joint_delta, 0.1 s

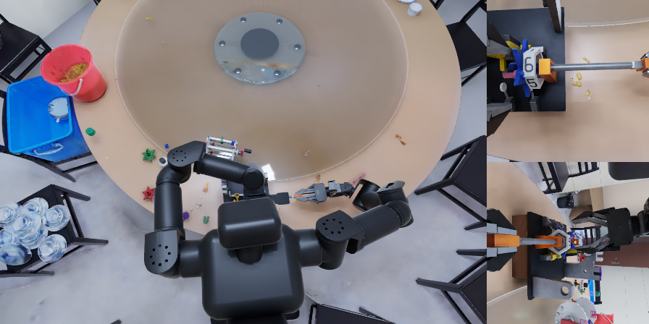R joints -58 -70 130 -78 -53 -67 42, 219 -253 112, -1 97 -26, 100 1 0, 14. L joints -83 5 -104 -111 135 69 66, 199 -51 147, 11 -3 -99, -99 0 -11, 60. Camera 10 4 1258, 33 -1 -94, -9 -100 -2

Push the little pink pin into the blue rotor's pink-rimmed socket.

R500500500500500500500486 L472503504485539494517541
